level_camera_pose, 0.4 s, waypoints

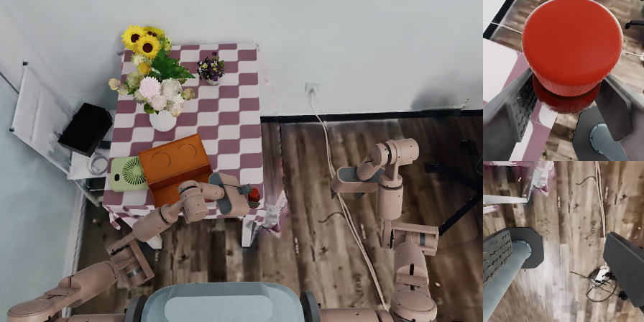R 378 1156 430, 1 100 2, 100 -1 0, 82. L 57 1200 431, 61 77 18, 37 -7 -93, 45. Camera 1285, 1 90 43, 100 -1 0
R595789357501600502600499500082 L514800358561577518537493407045

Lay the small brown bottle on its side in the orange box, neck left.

L507790360559579518575456450040
